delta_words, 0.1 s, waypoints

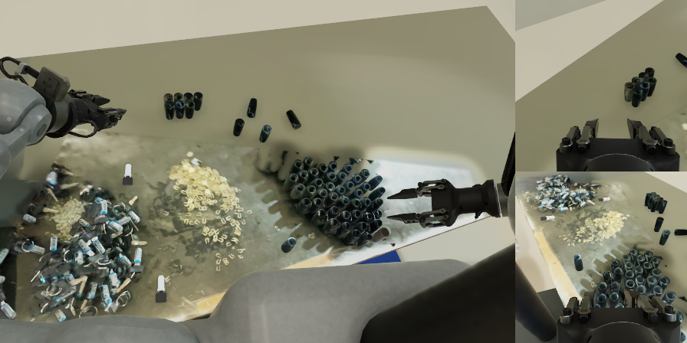R 432 697 316, -70 70 12, 16 -1 99, 45. L -162 739 518, 34 69 64, 87 3 -49, 44. Camera 869, 18 87 46, 98 -20 0

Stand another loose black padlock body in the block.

R left 79 down 38 near 19 tipnear 1 ccw 24 tipright 4 close 1 L left 3 up 5 near 4 tipaway 0 open 1
